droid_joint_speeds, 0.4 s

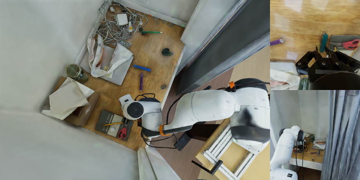R joints 25 46 10 -97 -17 151 22, 583 399 26, 14 7 -99, -41 91 0, 38. Camera 498 421 1102, 13 -14 -98, -73 -68 0

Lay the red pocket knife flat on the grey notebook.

[0.00, 0.00, 0.00, 0.00, 0.00, 0.00, 0.00, 0.58]
